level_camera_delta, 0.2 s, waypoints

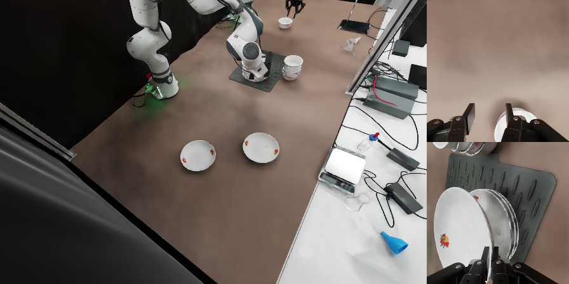R 182 738 980, 17 75 64, -18 66 -73, 7. L 518 715 1555, -9 99 5, -82 -10 57, 44. Camera 860, -7 83 55, 100 8 0

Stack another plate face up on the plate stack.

R506507507501501501494 L536509549505500508501
